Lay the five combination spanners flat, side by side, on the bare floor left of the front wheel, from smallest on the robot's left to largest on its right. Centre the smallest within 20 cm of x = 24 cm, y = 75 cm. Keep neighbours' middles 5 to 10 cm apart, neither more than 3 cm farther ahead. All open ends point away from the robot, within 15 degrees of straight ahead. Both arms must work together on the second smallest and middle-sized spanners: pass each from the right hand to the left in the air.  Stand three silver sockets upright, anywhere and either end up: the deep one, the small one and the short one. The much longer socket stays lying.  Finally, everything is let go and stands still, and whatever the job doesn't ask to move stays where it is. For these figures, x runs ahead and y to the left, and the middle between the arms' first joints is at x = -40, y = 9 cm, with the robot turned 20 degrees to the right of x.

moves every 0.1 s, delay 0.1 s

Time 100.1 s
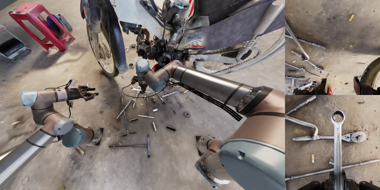C566 R488660329500600500528500596016 L399637319552571547432500574053

R409495450
R406495439
R412496436500502500490
R425498442
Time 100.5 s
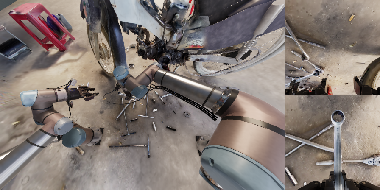C566 R463658315500600500530500595016 L399637319552571547432500574053

R446499456
R467501472
R483502485
R492502493
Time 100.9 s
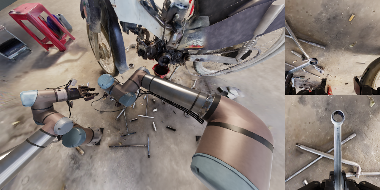C566 R449657303500600500531500595016 L399637319552571547432500574053

R496502497
R499502499
hold
hold
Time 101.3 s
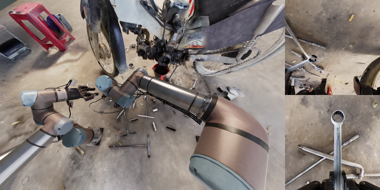C566 R447658302500600500531500595016 L399637319552571547432500574053

hold
hold
hold
hold
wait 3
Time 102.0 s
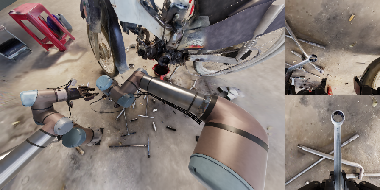C566 R447658302500600500531500595016 L399637319552571547433500574053

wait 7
L502501499500501500500
L507505498500505502500
L514510496499512504500
L523516493498520506500
L532522490498527507500
L540526488497534507500
L545530485497540506500
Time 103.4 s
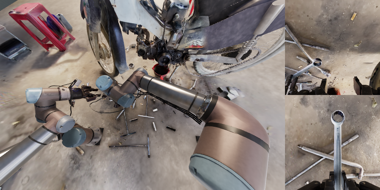C566 R447658302500600500531500595016 L404640318555574539444498583053

L549532482497544504500
L550532479498546502500
L550532478498547499500
L548530477498546497500
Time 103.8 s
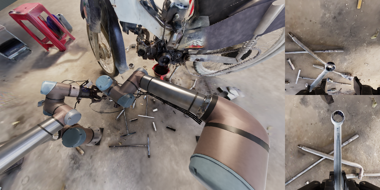C566 R447658302500600500531500595016 L416648315561577516476499597053

L545528478498543494500
L541525480498539493500
L535521482498533492500
L528517486499527492500
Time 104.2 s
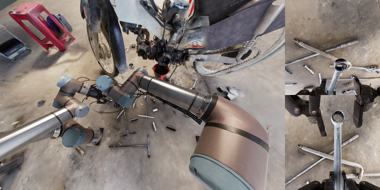C566 R447658302500600500531500595016 L427655310565575492512501599053

L521512489499519493500
L513508493500512495500
L508504496500507497500
L504502498500504498500
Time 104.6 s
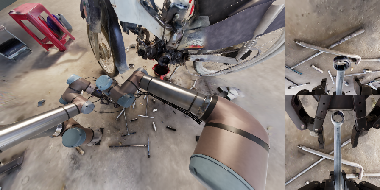C566 R447658302500600500531500595016 L432658307567571479530500596053

L503500499
hold
hold
L501500500500500500460
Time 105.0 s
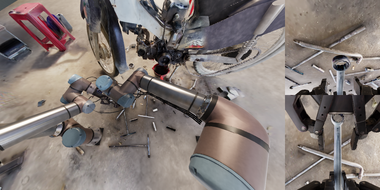C566 R447658302500600500531500595016 L433659307567571478532500595053

L500500500500500500460
L500500500500500500460
hold
L500500500500500500460
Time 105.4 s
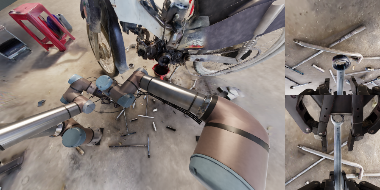C566 R447658302500600500531500595016 L433659306567571477532500595034

L500500500500500500472
L500500500500500500485
L500500500500500500485
L500500500500500500485
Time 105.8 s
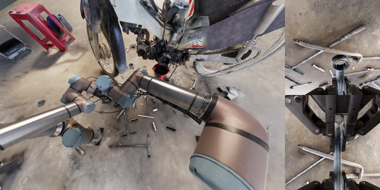C566 R447658302500600500531500595016 L433659306567571477532500595014

hold
R500500500500501500517
R500500500500501500517
R500500500500501500517
R500500500500500500517
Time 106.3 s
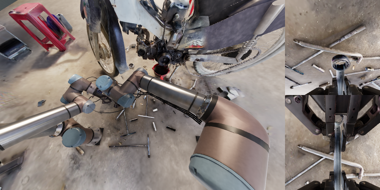C566 R447658302500600500532500595017 L433659306567571477532500595014

R504488498500500500516
R509476497
R526462495500497500500
R540448495500494500500
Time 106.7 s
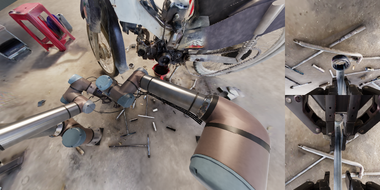C566 R448656301500600500532500595033 L433659306567571477532500595014

R556445494500491500500
R566445493500489500500
R573445493500488500500
R557459494500491500500
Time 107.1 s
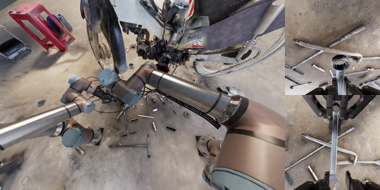C566 R460644301500600500526500597033 L433659306567571477532500595014

R559459494500490500500
R561459494500490500500
R567455493500489500500
R565456493500489500500
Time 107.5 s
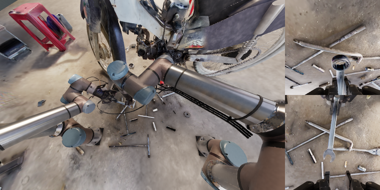C566 R474634300500600500518500598033 L433659306567571477532500595014

R560460494500490500500
R544471495500493500500
R529481496500495500500
R516489498
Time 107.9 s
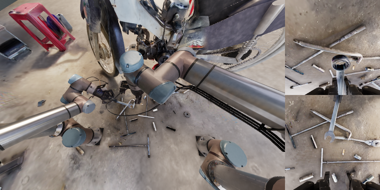C566 R488625299501600500510500599033 L433659306567571477532500595014

R508493498
R504496499
R502497499
R502498500
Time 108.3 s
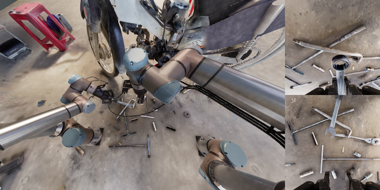C566 R491623298501600500508500600033 L433659306567571477532500595014

hold
hold
hold
hold
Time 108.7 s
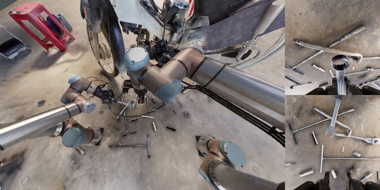C566 R492622298501600500508500600033 L433659306567571477532500595014

hold
L499500501500499501490
L497500501500497503490
L494501502499494505490
L491501503499491508490
L487502504499486511490
L482502506499482513490
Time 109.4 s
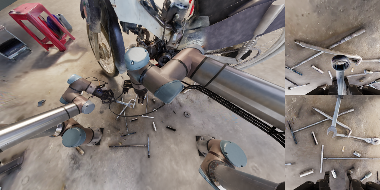C566 R492622299500600500508500600033 L432659307565573480528501596014

L478501509500477515490
L474500512501473516490
L470498515502469516490
L467495519503464515490
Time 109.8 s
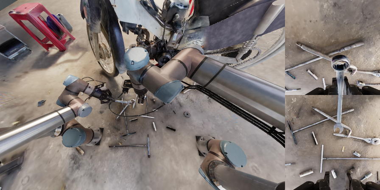C566 R492622299500600500508500600033 L427659309559580490510504599014

L464492522504461514490
L461488525505457511490
L459484527506455508490
L457480528507453505490
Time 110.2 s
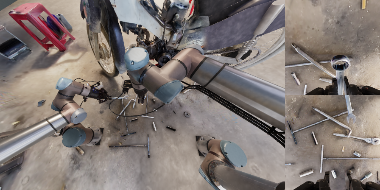C566 R492623299501600500508500600033 L417657315547587512474500597014

L456477529509452502490
L455474529510451498490
L455472529511452495490
L456470528512453492490
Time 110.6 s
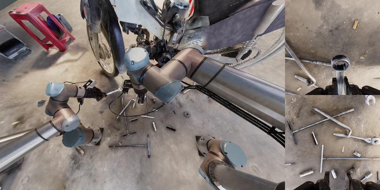C566 R491623299501600500508500600033 L408652320537587533442494582014

L457469526512456490490
L459469523512459488490
L462470520511463487490
L466473517510468487490
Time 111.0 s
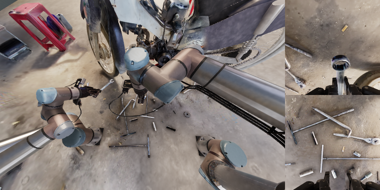C566 R491623299501600500508500600033 L397644327526579555414493550014

L471477514509473488490
L476481510508479490490
L483486507506485492490
L489491504504490495490
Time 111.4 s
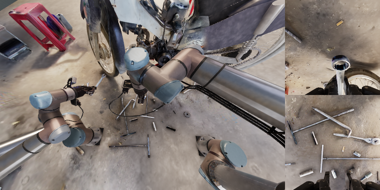C566 R491623299501600500508500600033 L390639330520573565405498532014

L493495502502494497490
L496498501501497499490
L498500501
hold
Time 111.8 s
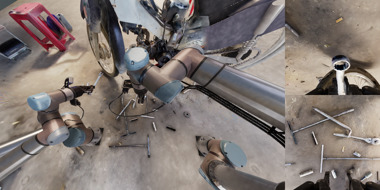C566 R491622299501600500508500600033 L388637331518571568403500526014

hold
hold
L501501501
L501502505500499500490
L502504511500497500490
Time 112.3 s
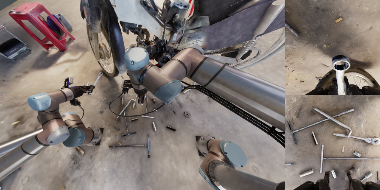C566 R491622299501600500508500600033 L388637331518571568403500525014

L502508519500495500490
L501512527500492500490
L500518535500490500490
L497524541500488500490
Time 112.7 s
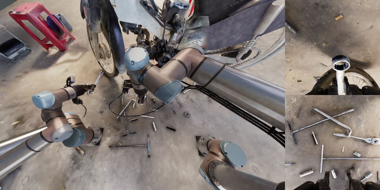C566 R491622299501600500508500600033 L389639335515571569402500522014

L494531546500487500490
L490539549500485500490
L485547550500484500490
L479555549500483500490
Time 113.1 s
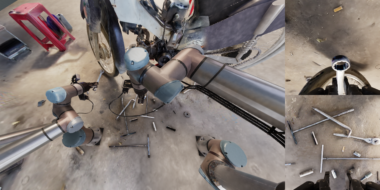C566 R491622299501600500508500600033 L387647347507571570400500510014

L472561547500483500490
L466567542500483500490
L461571536500483499490
L457572529500483499490
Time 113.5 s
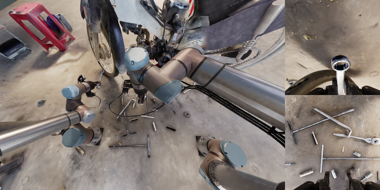C566 R491622299501600500508500600033 L381660357498571571400499497014

L454572522500484499490
L453570514500484500490
L454566508500486500490
L456559502500487500490
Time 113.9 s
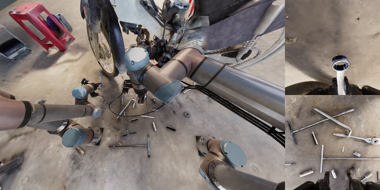C566 R491622299501600500508500600033 L371677362488571569401500484014

L461551499500489500490
L468541497500491500490
L476529497500494500490
L485519498501496500490
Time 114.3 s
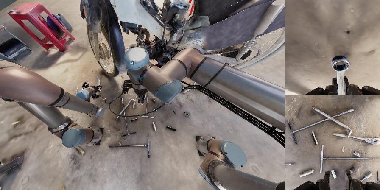C566 R491622299501600500508500600033 L361691362481571568404500474014

L491510499
L495505500
L498502500
hold
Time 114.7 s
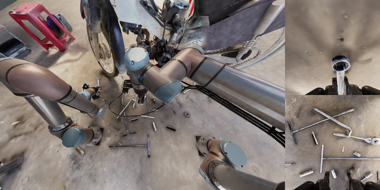C566 R492622299501600500508500600033 L359693362480571568404500472014

hold
hold
hold
L500500500499500500515
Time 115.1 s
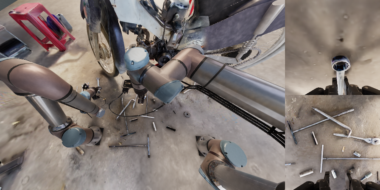C566 R492622299501600500508500600033 L358693362480570568404500472014

L500500500499500500515
L500500500499500500515
L500499500500500500515
L503485499500502500512
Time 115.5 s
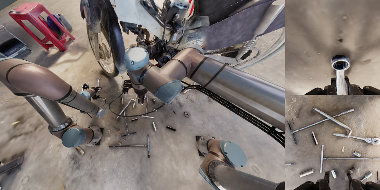C566 R492622299501600500508500600033 L358693362480571567404500472029

L506472496500505500500
L516464489500513500500
L525461482500521500500
L532462476500527500500
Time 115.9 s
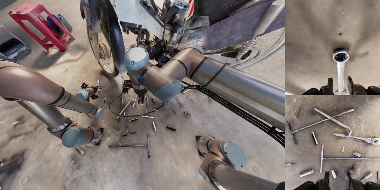C566 R491622299501600500508500600033 L361687360484571569403500478030

L537464472500531500500
L539466470500533500506
L541467468500534500506
L541468468501534500508
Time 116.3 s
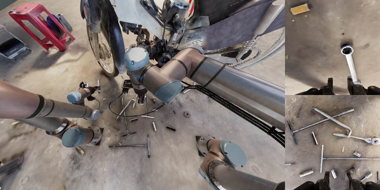C566 R491622299501600500508500600033 L368679355500571570400500500030

L542468467501534500508
L542468467501535500505
L542468467500535500500
L541468467500535500500
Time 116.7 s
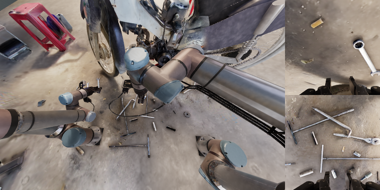C566 R491622299501600500508500600033 L379671348520571568404500528038

L541468467500535500500
L541467468501535500505
L541467468501535500500
L541467467501535500506
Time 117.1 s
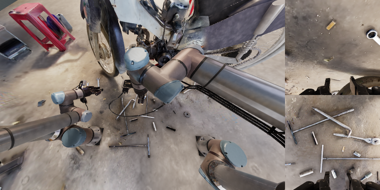C566 R491622299500600500508500600033 L389664340539571559416500555040

L541467467500534500506
L541467467500534500505
L541466467500534500500
L541466467500535500505
